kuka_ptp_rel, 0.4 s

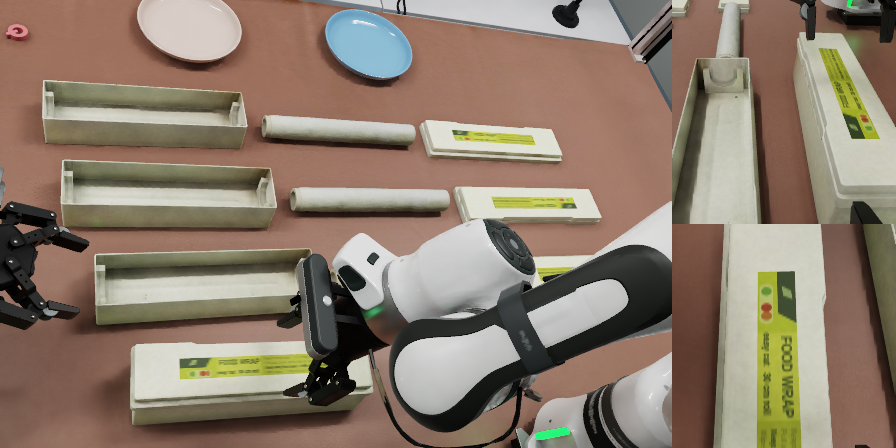R joints 26 6 55 -151 64 182 -72, 137 -52 123, 2 43 -90, 100 -4 0, 88. L joints 71 67 -60 -169 42 180 69, 250 199 137, -11 -89 -44, -99 9 5, 89. Camera -113 183 892, 48 -36 -80, -17 -93 32

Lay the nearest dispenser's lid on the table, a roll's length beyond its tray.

R: PTP_REL {A1 0.00, A2 0.00, A3 0.06, A4 0.00, A5 0.02, A6 0.00, A7 0.00}
R: GRIP(88.7)
L: PTP_REL {A1 -3.75, A2 0.07, A3 2.45, A4 1.42, A5 23.87, A6 -2.09, A7 -23.01}
